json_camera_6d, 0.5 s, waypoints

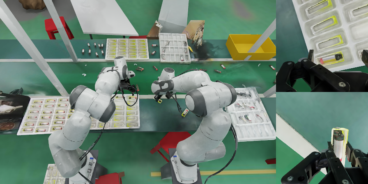R 169 62 1299, -12 62 77, -65 54 -54, 27. L -81 25 1282, 15 78 60, -92 -11 37, 88. Camera 1203, 2 -53 -85
{"right": {"position": [0.169, 0.062, 1.299], "rotation": [0.754, 0.564, -0.336, -0.645, 0.541, -0.539], "gripper": 0.027}, "left": {"position": [-0.081, 0.025, 1.282], "rotation": [-0.356, 0.612, -0.707, -0.922, -0.107, 0.372], "gripper": 0.088}}

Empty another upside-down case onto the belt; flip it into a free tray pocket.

{"right": {"position": [0.089, 0.008, 1.303], "rotation": [0.500, 0.740, -0.450, -0.733, 0.084, -0.675], "gripper": 0.000}, "left": {"position": [-0.101, -0.009, 1.288], "rotation": [-0.726, 0.682, -0.091, -0.505, -0.439, 0.743], "gripper": 0.088}}
